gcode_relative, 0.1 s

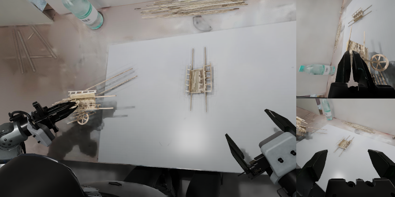R 181 -232 193, 73 56 -40, 58 -81 -6, 82. L 214 196 156, 51 -77 -38, -67 -8 -74, 4. Camera 145 -187 685, 16 31 -94, 7 -95 -30

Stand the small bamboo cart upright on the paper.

T1 G91 G1 X2.1 Y14.8 Z5.2 A3.1 B-3.3 C4.1 S81.8
T2 G91 G1 X-0.5 Y-7.6 Z8.7 A-4.0 B0.9 C-2.1 S0.0
